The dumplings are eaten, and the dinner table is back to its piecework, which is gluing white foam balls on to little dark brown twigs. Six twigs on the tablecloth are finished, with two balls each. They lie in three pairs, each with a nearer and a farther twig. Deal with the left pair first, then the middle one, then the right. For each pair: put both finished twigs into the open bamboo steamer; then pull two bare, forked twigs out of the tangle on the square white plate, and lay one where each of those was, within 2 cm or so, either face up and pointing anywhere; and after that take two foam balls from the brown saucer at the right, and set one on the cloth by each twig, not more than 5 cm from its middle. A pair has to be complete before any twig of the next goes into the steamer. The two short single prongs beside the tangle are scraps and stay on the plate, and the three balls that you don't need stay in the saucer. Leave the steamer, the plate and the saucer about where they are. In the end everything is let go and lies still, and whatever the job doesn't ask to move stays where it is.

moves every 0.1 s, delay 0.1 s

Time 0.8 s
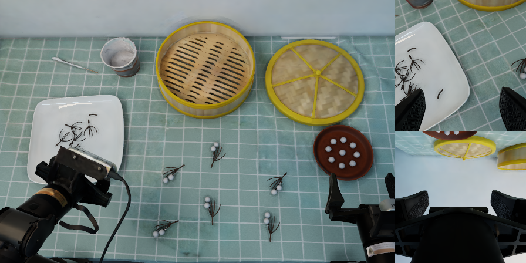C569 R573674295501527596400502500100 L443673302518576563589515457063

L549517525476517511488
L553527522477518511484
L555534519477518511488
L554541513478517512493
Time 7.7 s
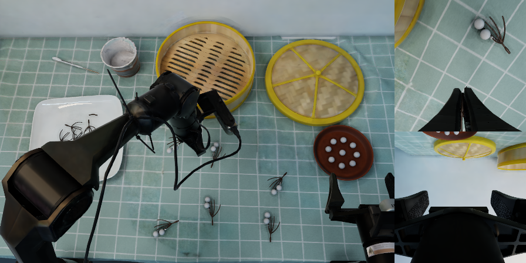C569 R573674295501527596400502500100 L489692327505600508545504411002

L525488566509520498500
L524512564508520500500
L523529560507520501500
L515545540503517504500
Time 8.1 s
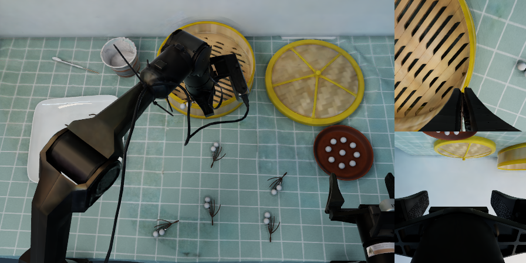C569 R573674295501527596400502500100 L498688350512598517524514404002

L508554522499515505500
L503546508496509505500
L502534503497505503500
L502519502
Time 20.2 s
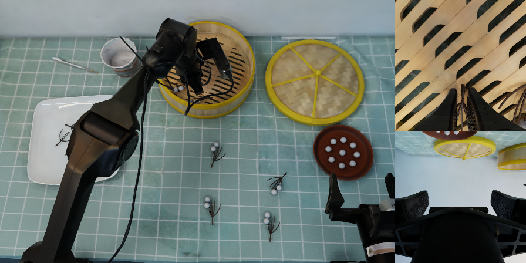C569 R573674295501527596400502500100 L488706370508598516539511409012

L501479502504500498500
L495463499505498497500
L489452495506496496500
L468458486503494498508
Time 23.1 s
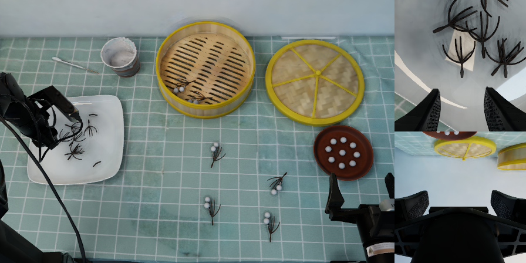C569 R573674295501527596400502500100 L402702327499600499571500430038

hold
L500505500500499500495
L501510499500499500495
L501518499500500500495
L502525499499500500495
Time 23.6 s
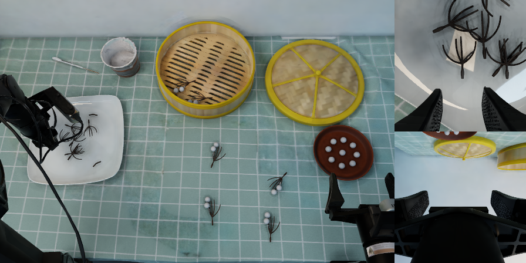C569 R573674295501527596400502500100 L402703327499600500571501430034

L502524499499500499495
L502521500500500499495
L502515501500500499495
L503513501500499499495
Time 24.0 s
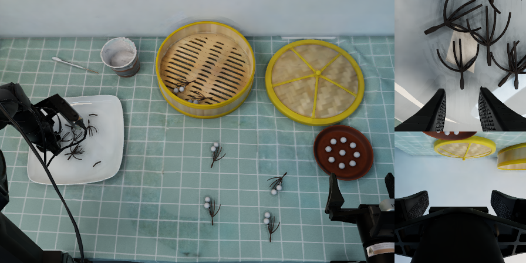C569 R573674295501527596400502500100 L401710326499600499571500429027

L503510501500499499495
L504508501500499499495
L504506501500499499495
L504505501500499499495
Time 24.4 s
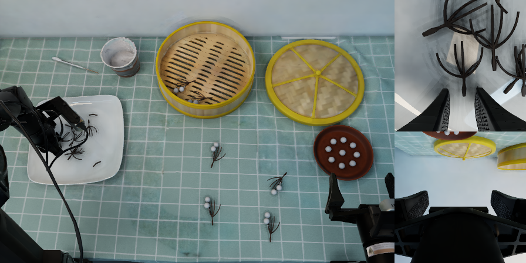C569 R573674295501527596400502500100 L401713326498600500571501429021

L504504500499499499495
L504503500499499499495
L503502500499499499495
L503502500500499499495
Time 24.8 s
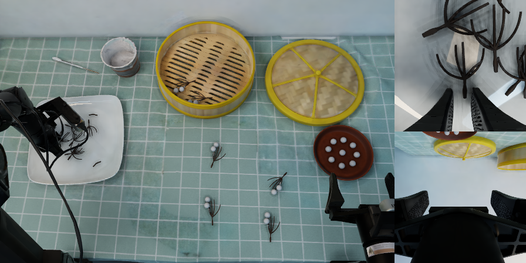C569 R573674295501527596400502500100 L401713326498600500571501429014

L503502500500499499495
L502502500500499499495
L502502500500500499495
hold
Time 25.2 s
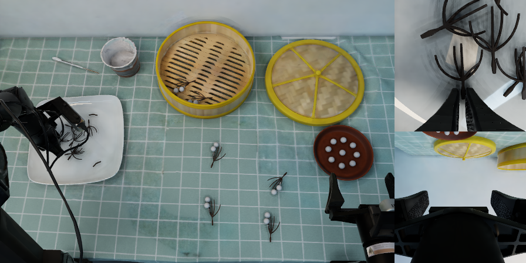C569 R573674295501527596400502500100 L402713326499600499571500430004

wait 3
L500495500
L501490500
L503480499
L504470500
L507467500
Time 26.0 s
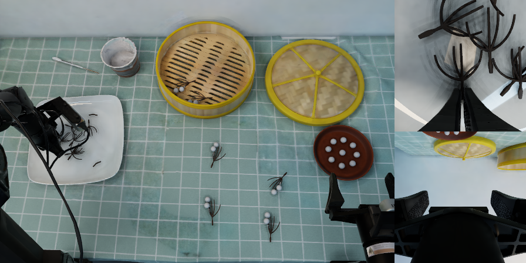C569 R573674295501527596400502500100 L402712326500600499571499430002

L508468501
L506477500
L502484501
L499489501
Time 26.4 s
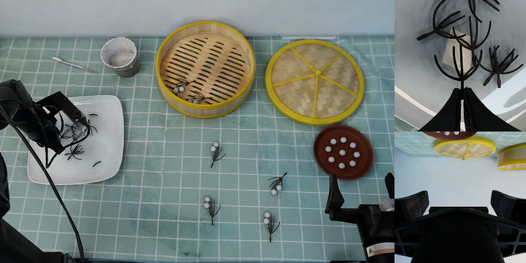C569 R573674295501527596400502500100 L405706325500600499571499429002

L498490502
L498490502
L498490502
L498491502
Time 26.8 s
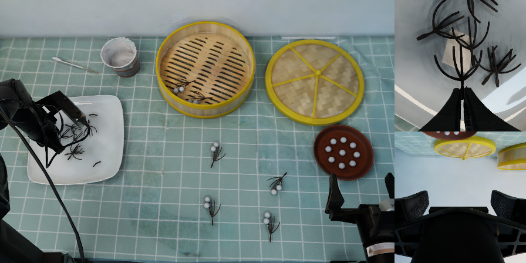C569 R573674295501527596400502500100 L405705325500600499571499430002

L498494501
L498497500
hold
hold
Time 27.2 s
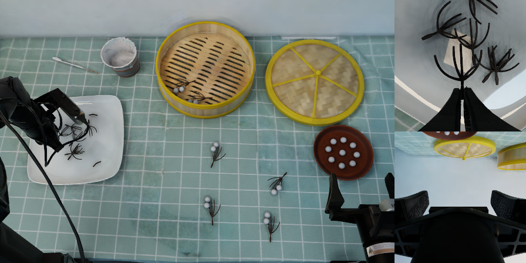C569 R573674295501527596400502500100 L405703326500600500571500430002

hold
hold
hold
L509500498500502500500
L517500496500505500500
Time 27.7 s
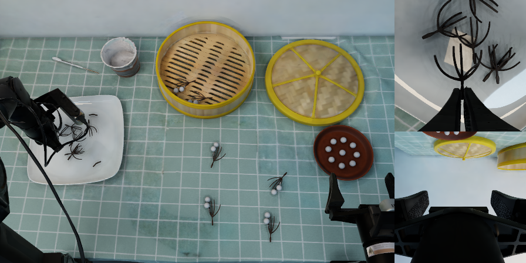C569 R573674295501527596400502500100 L405703326499600500571500430002

L533501491499510500500
L545503486499514500500
L558503483499518500500
L566502482500520500500
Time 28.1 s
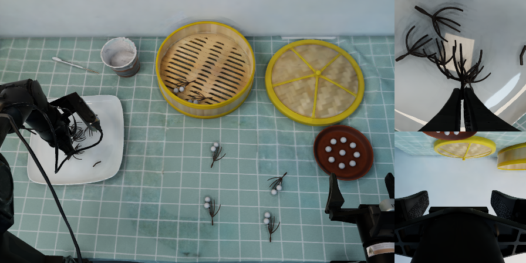C569 R573674295501527596400502500100 L416702323499600499562500421002

L570502481500521500500
L571502481500522500500
L571503480500522500500
L571503480500522500500
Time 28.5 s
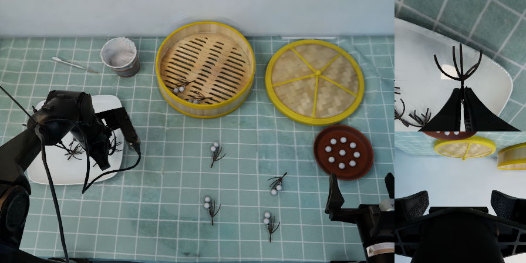C569 R573674295501527596400502500100 L440701317499600499540499408002

L569507480500521500500
L568511482501521500500
L554523487501519500500
L541533492500517500500
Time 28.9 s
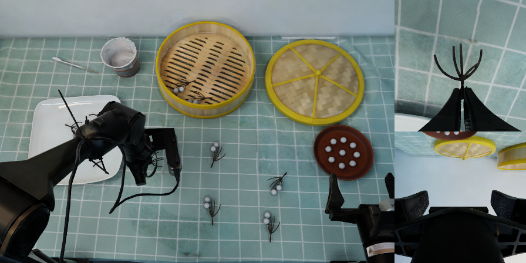C569 R573674295501527596400502500100 L463703311499600499515499401002

L522533496500511500500
L511529500500507499500
L504518501501504499500
L501512499
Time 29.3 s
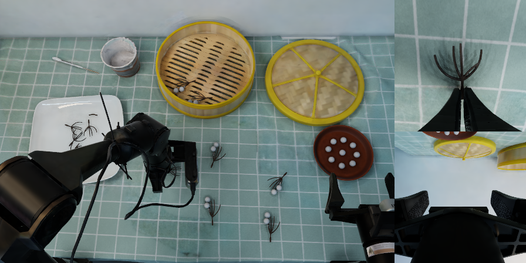C569 R573674295501527596400502500100 L471711310499600500504500400002

L500508497499501500512
L499507496499501501512
L499507496499501501508
L499507496
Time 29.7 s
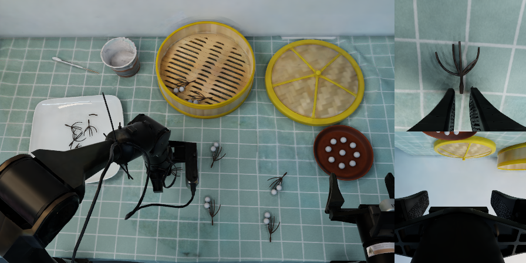C569 R573674295501527596400502500100 L471712310499600501503501400012

L499506497
L499503498
hold
hold
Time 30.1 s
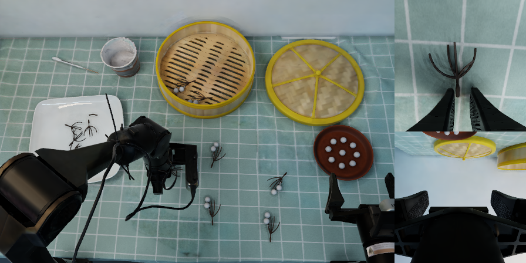C569 R573674295501527596400502500100 L471714309499600500502500400013

hold
hold
R500499503490501503487 L500492500
R501498506480502506487 L500483500
R501497511473504507480 L489471506500501500506
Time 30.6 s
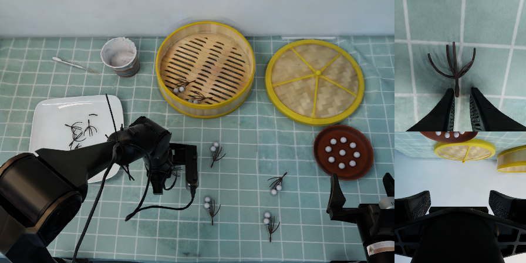C569 R573674295501532595400501500091 L471714309498600500502500400013

R501498515471505508485 L478462512500501500506
R501504519469506508480 L458467523501501500509
R500508522469506508486 L443476529501501500507
R500514526469507507480 L435485533501502500510
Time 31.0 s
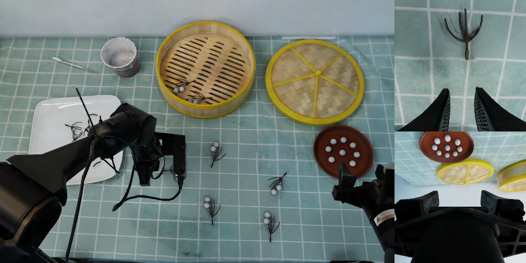C569 R573674300501562579400494506064 L463705313499600499502499400022

R500518528469507507486 L433490534501502500507
R501524529469508506480 L432492534501503500510
R501529529469508505485 L431494534501503500508
R500537528469509505485 L431496533500503501506
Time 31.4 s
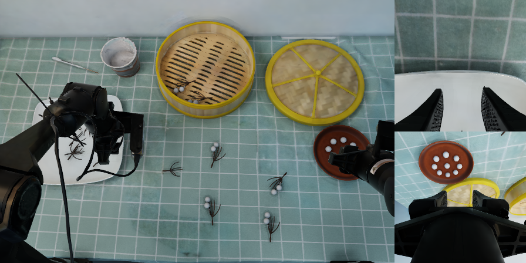C569 R573680310501585552402490517038 L440702325499600501500501400035

R500542527469509504491 L431497532
R500546522471509503500 L435497529
R500548519472509503500 L439496527
R500542512477507502500 L451496521499502500500
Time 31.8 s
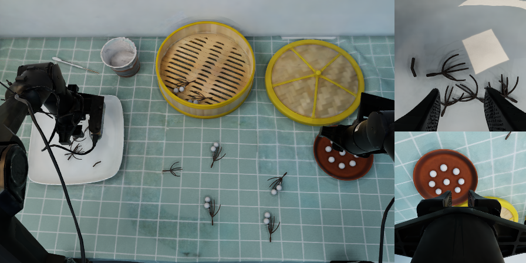C569 R574694319500598520404494529026 L418702336499600501499501400038

R500535508481506501500 L461496516
R500520503489504501500 L478497508
R500509500494502500500 L489497503
R500503498497501500500 L496497500
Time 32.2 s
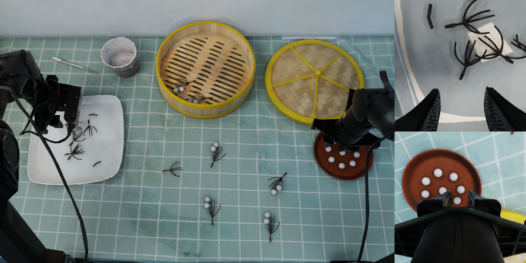C569 R574705322500600503406499535026 L407703341499600501497501400038

L497497500
L497497500
L497496500
L498497500
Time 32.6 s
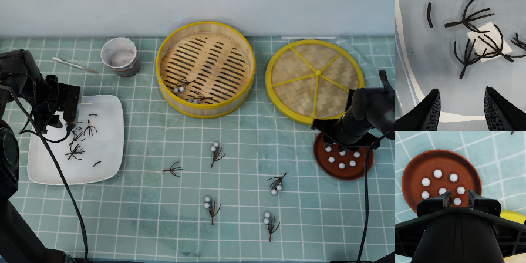C569 R573705322500600502406499535026 L407702341499600500496500400038

L498498500
hold
hold
hold
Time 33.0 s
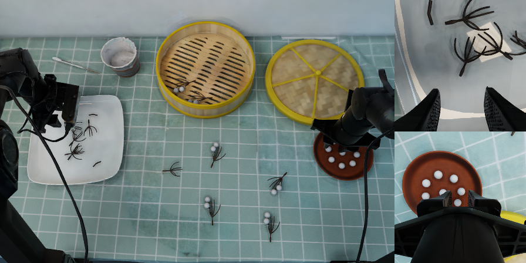C569 R573705322500600500407499536026 L406702341500600500497500400038

hold
L501509501500500500495
L502519501500500500495
L501526501501500500495
L502531500501500500495
L502525500501501500495
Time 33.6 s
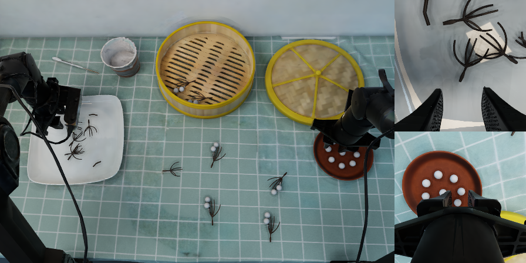C569 R573705322500600500407499536026 L406707341499600500497499400032

L503518501500501500495
L503511500500500500495
L503509500500500500495
L502506500501500500495
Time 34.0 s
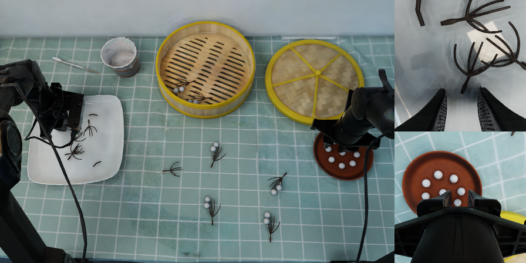C569 R573705322500600500407499536026 L406712341499600500497500400026

L503506499501500500495
L503505499500500500495
L503504499500500500495
L503503499500500500495
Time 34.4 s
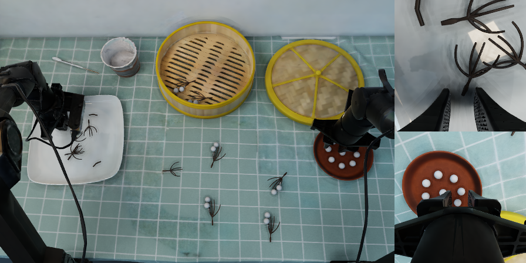C569 R573705322500600500407499536026 L406713341499600500497500400019

L503503499500500500495
L503502499500500500495
L502502500500500500495
L502502499500500500495
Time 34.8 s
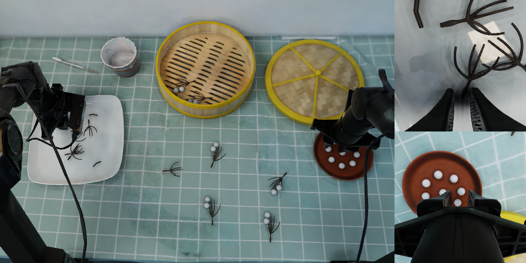C569 R573705322500600500407499536026 L406713341499600500496500400013

L501502499500500500495
L501502499500500499495
L501501499500500499495
hold
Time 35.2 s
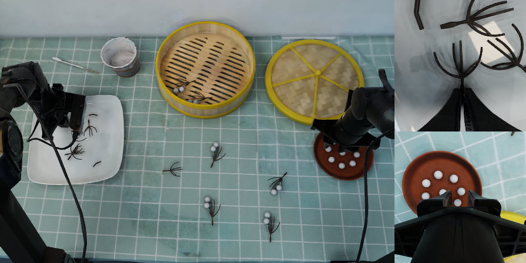C569 R573705322500600500407499536026 L406713341499600501496500400002

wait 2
L496498501499499500509
L491495503
L491484504
L489473504
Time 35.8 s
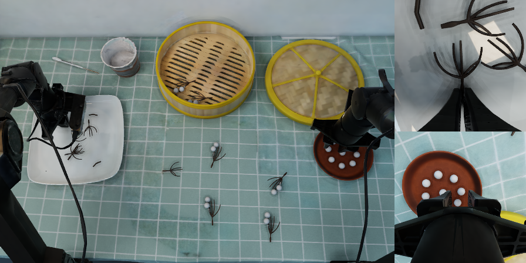C569 R573705322500600500407499536026 L406713341499600500496500400002

L491468504
L494465505
L495473505
L496481505
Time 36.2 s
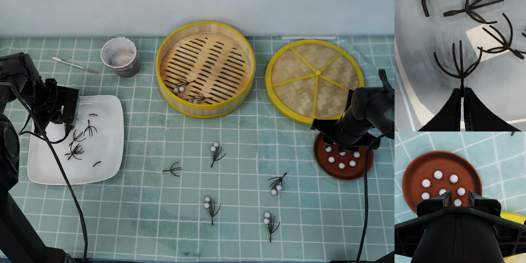C569 R573705322500600500407499536026 L404707342500600498497498400002

L495487504
L495488504
L495488505
L496489505
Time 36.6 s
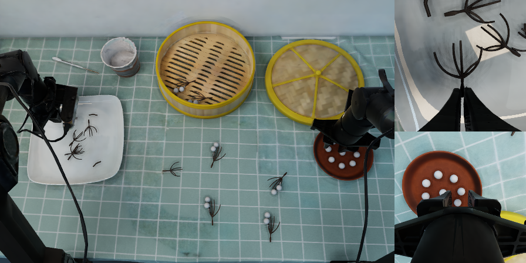C569 R573705322500600500407499536026 L404706342500600498497498400002

L496491504
L497494502
L498497500
hold
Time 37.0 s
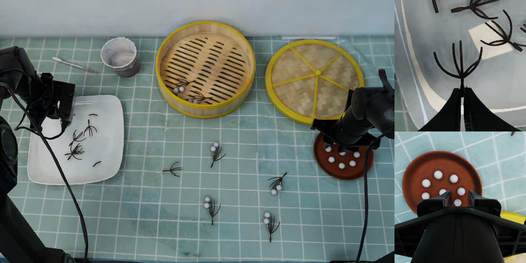C569 R573705322500600500407499536026 L404703343500600500497500400002

hold
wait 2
L506500494
L512501488
L524502476
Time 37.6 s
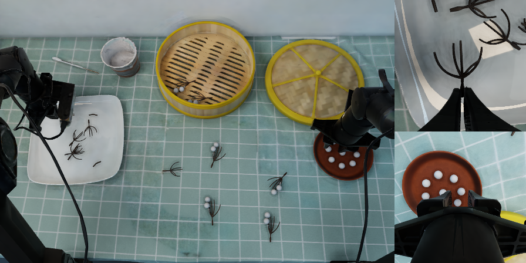C569 R573705322500600500407499536026 L404702342499600500497500400002

L533503469
L543503460
L549503455
L552503451
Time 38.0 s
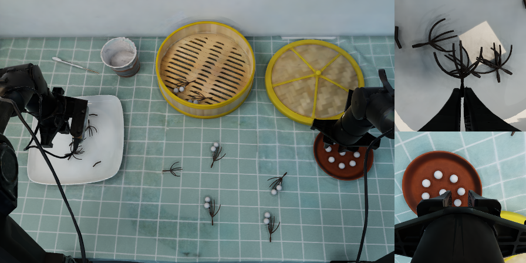C569 R573705322500600500407499536026 L414702330499600499495499400002

L553503450501498499500
L553503450
L554503450501497499500
L554503449500497498500
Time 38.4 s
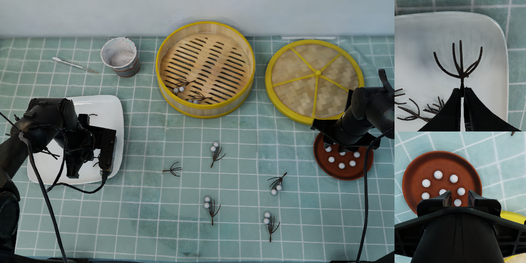C569 R573705322500600500407499536026 L431701313498600500494500400002

L554503448500497498500
L554503448500496498500
L554503447500496498500
L552508448500495498500
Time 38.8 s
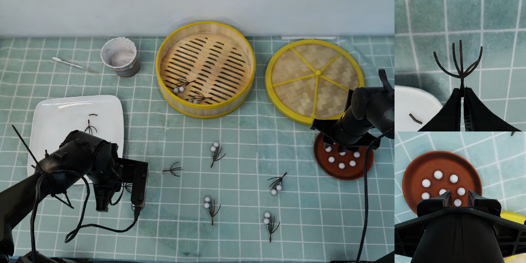C569 R573705322500600500407499536026 L449701295498600500493500400002

L551512449500495499500
L540523459500495499500
L530532469500496499500
L515533483499497500500
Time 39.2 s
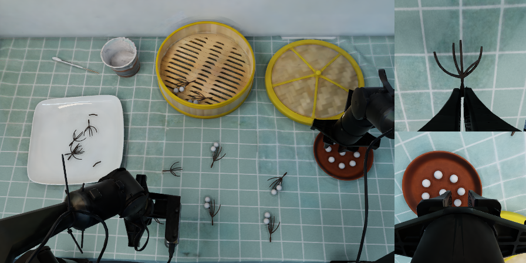C569 R573705322500600500407499536026 L464705280499600501495501400002

L507529491
L503519496
L501512496
L500507496499497499514
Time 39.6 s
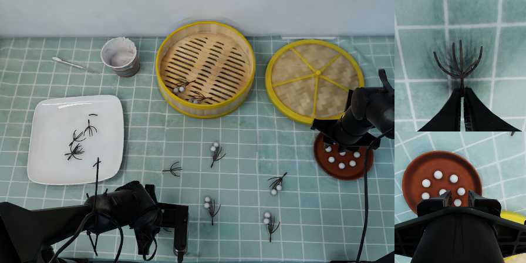C569 R573705322500600500407499536026 L467712278499600501495501400002

L500505495499497500512
L499505495499498500506
L499505496
L499504497
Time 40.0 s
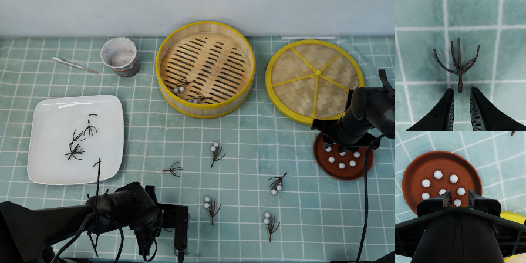C569 R573705322500600500407499536026 L467713278499600501496501400013

L500502498
hold
hold
hold
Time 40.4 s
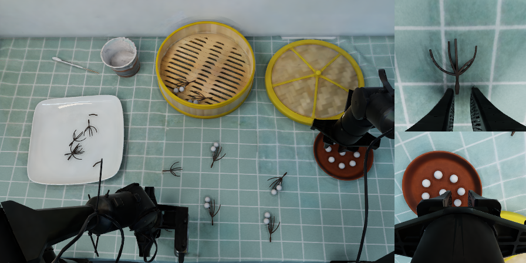C569 R573705322500600500407499536026 L467714277499600500497500400013

hold
R498504501 L500492500
R496509502 L500484500500499500500
R496513503501500500500 L490473504500494500506
R497515502 L481465509500489500506
R498514501 L462469517501484500510
R499513500 L448476523501482500508
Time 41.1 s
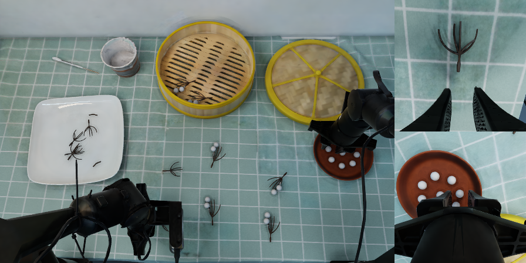C569 R573709322499600500407500536026 L463706278499600500506500400020

R499510499 L437485525501481501511
R500508499 L432492523500483502508
R500506499 L432495522499483501508
R500504499 L432495523500483501505
